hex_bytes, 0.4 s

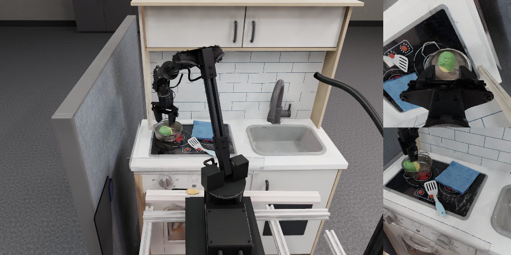R -83 501 856, 3 100 5, -88 0 47, 43. Camera 576, 0 53 85, 100 -1 0

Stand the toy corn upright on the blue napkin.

7F88008CA7F57F97FF395
